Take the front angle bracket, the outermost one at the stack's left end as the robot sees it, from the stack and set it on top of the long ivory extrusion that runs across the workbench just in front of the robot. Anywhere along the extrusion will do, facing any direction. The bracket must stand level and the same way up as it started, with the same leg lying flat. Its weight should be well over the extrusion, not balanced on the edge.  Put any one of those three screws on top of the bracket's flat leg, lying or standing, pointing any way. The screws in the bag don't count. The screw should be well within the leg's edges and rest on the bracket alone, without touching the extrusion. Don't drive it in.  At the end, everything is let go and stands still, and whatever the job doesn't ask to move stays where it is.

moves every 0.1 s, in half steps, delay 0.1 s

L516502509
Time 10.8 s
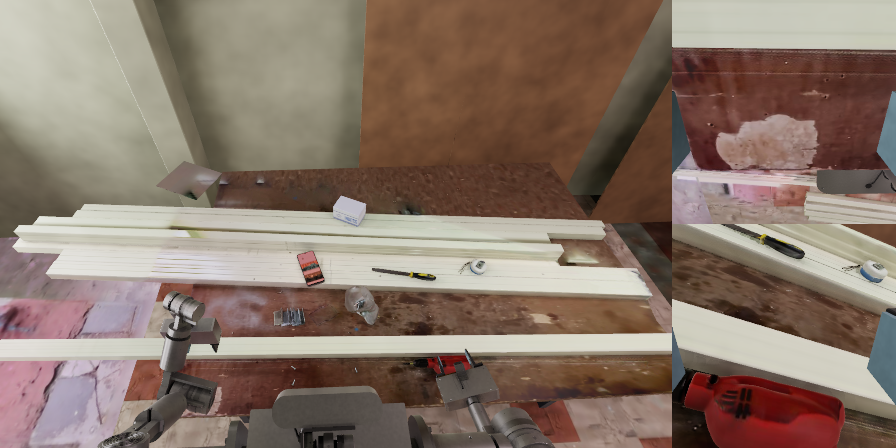C549 R593784360493536593595474517082e610761230 L392785365501600497600499503082e390758325

R504504500 L531506520
R504504500 L556510535508498498487
L576514548516496497487
L587520554520494495485
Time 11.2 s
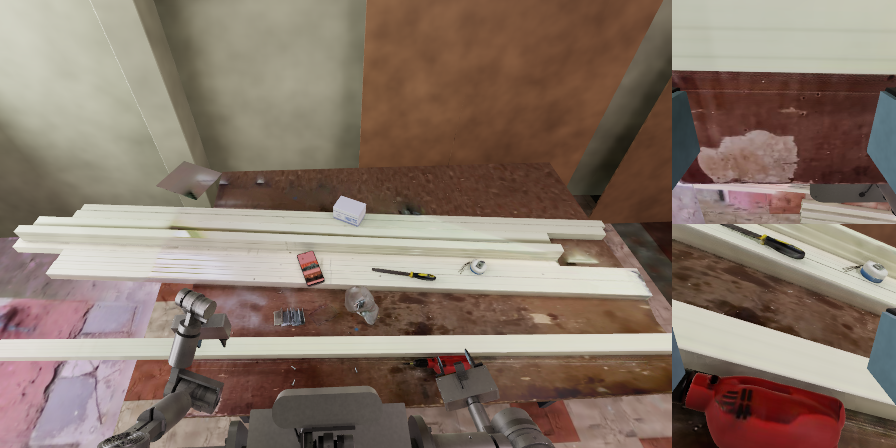C549 R593784360493536593595474517082e610761230 L401786371501600501600499504072e395758326

L593526557522492495489
L595530555524494495486e531516487
L595532555524494493489e523516485
L591538554522494493486
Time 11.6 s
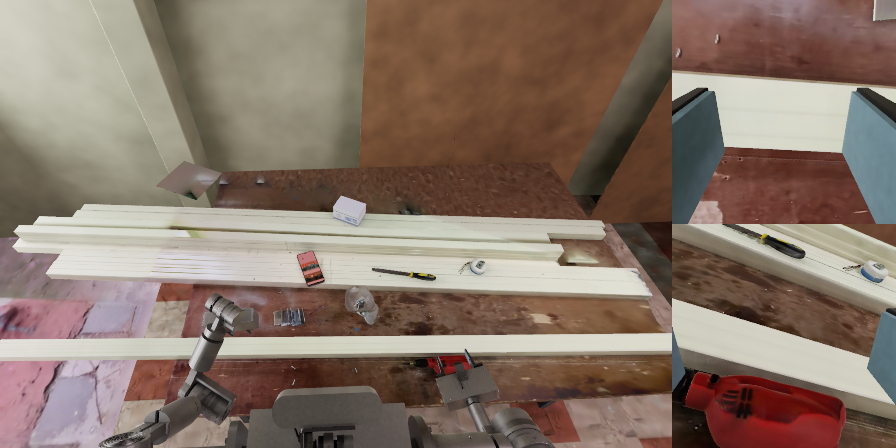C549 R593784360493536593595474517082e610761230 L422791384504598520599494510050e404760324

L592540552522494493489
L584540546520494495487
L578542542514496495490e512500501
L559532529506498496493e495490514
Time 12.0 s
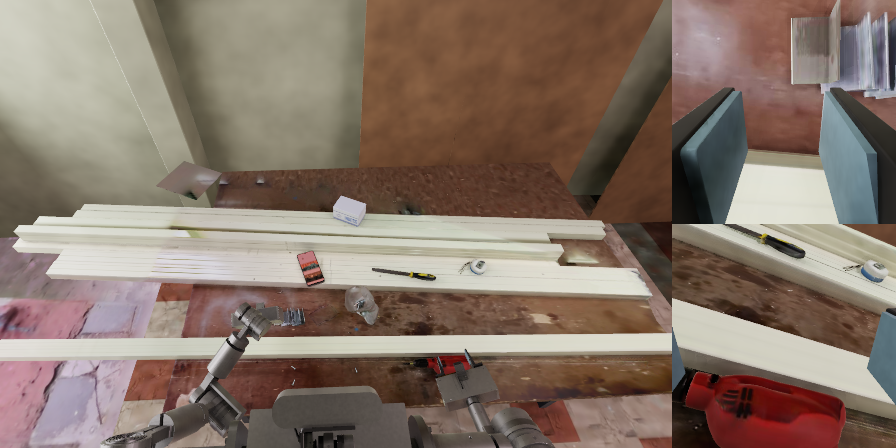C549 R593784360493536593595474517082e610761230 L444801397507592538598487513028e411762322

L535522520
L516512511
L504504500
hold
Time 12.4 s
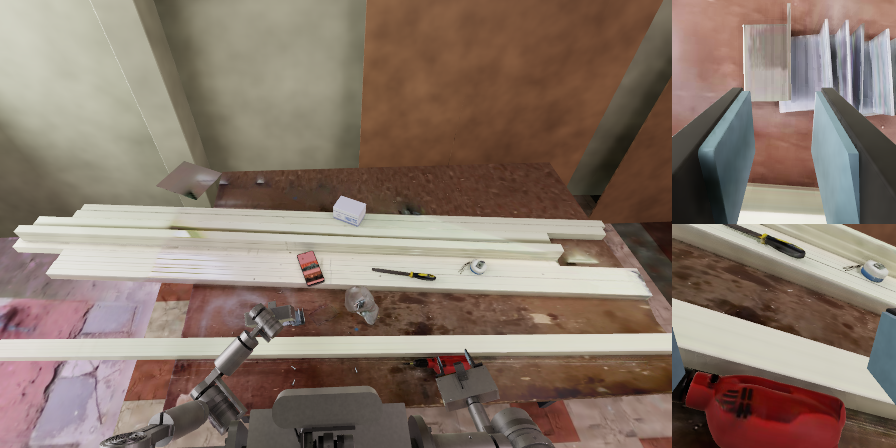C549 R593784360493536593595474517082e610761230 L447804400506592538598488514024e412760324

hold
L502508508
L501512520
L501516530500498500490
L500518536502498500490e483476527
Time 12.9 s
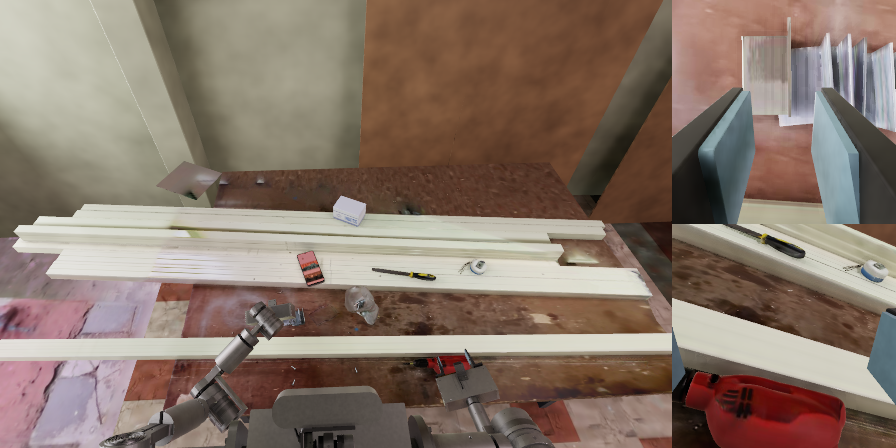C549 R593784360493536593595474517082e610761230 L447806405506592539598488514017e412759326

L501522528e477478525
L495524522
L499528518
L501530514
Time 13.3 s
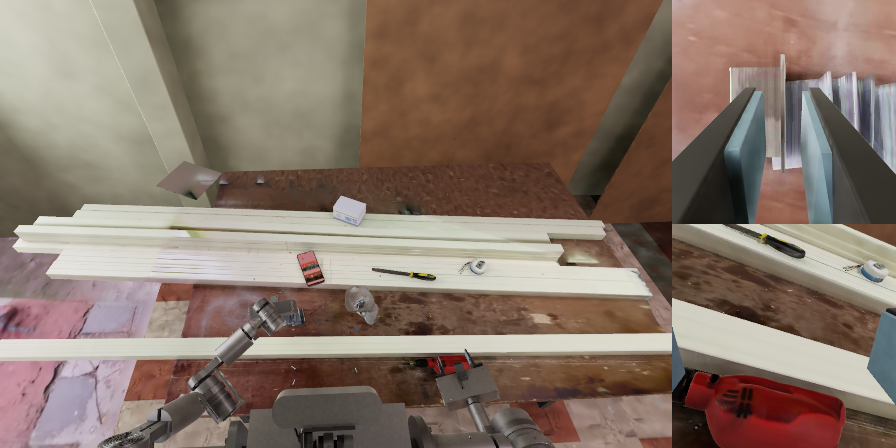C549 R593784360493536593595474517082e610761230 L447811410506592540598488515014e410755330

L502526508e491490512
L502522504e487490511
L500514502
L500512500
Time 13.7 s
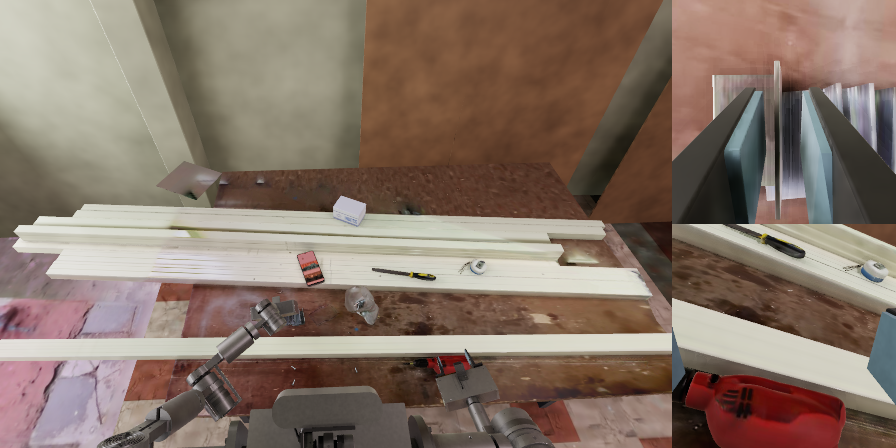C549 R593784360493536593595474517082e610761230 L448815412506592539598487514014e409754331

L502508500498500498486
L502504498498498498486
hold
hold
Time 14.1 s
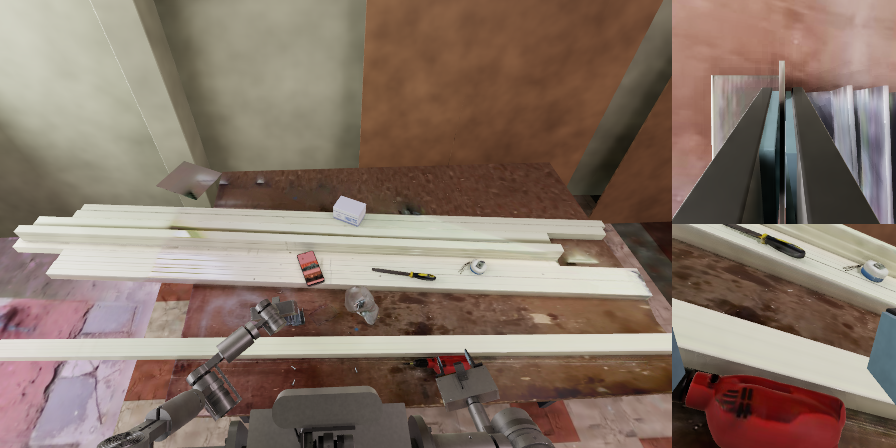C549 R593784360493536593595474517082e610761230 L448816412506592539598487515001e409753331

hold
L500480498500500504500
L498456498500500510500
L500436502497502516500e508458532
L500424502497502522500e518444541
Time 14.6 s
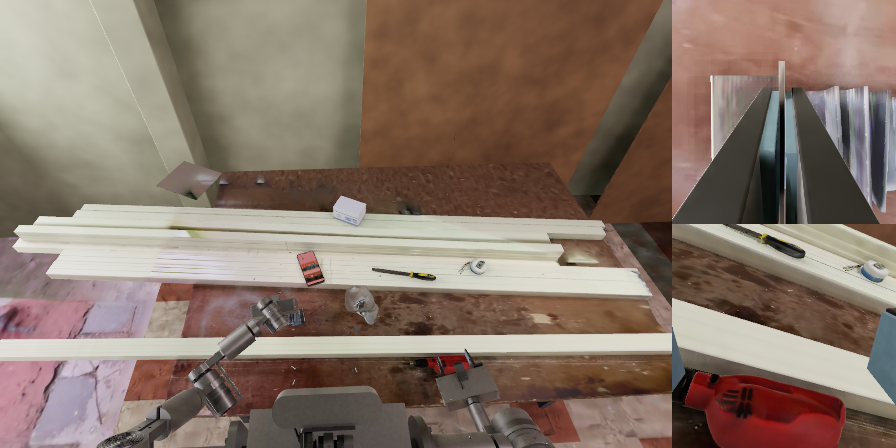C549 R593784360493536593595474517082e610761230 L448810411501593538599493515001e410751333

L500452504499500512500
L504488502
hold
hold
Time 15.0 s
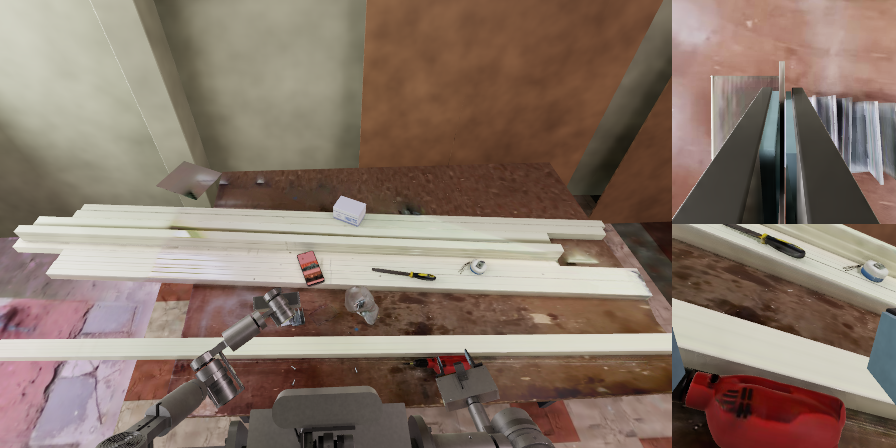C549 R593784360493536593595474517082e610761230 L448801412495593537599500514001e412746336

hold
L505502480500502500500
L510502460
L518502427500510500500
L525502401500518500500
L527510395500518500500
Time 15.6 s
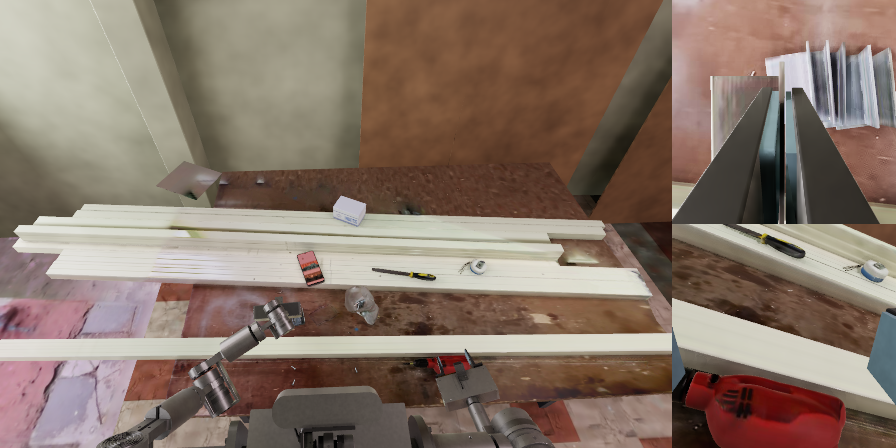C549 R593784360493536593595474517082e610761230 L451801400496592538600500509001e410752332

L527514395500516500500
L520522423498508500500e515550445
L512528455e522540449
L507518476
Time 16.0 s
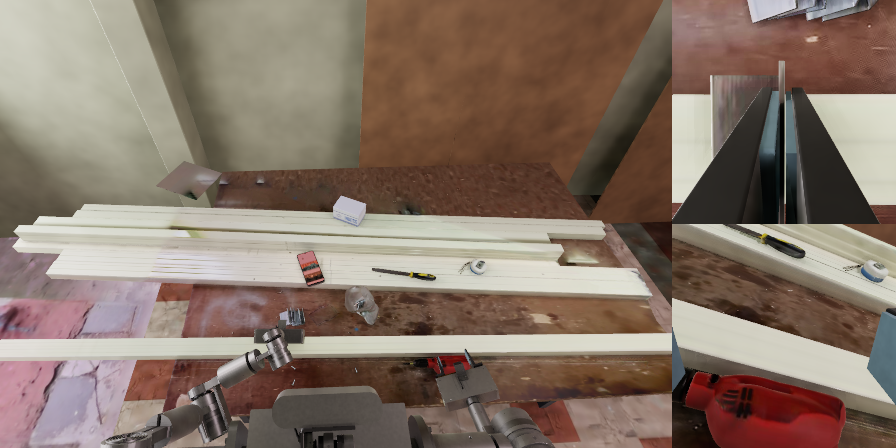C549 R593784360493536593595474517082e610761230 L456805381499593538600500501001e410763322

L502506494
hold
hold
L500502502
L500504502
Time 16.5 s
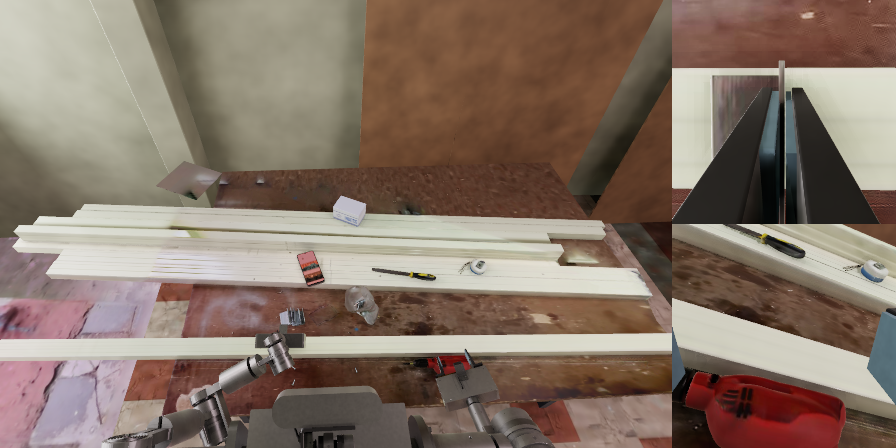C549 R593784360493536593595474517082e610761230 L456806380499593537600501501001e411765319

L500504502500500500514
L500502500500500500514e504506492
L500500500500502500507e504506492
hold
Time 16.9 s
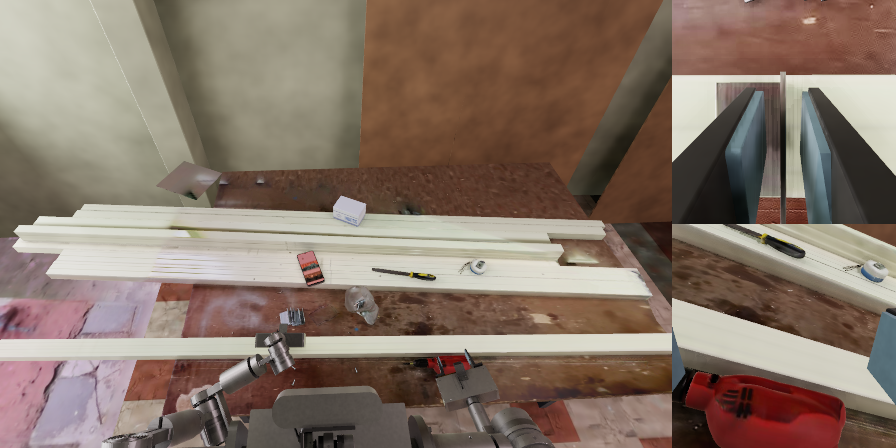C549 R593784360493536593595474517082e610761230 L456806381499593538600501501014e411765319

hold
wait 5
L501488480
L500476460
L504482422482514503513
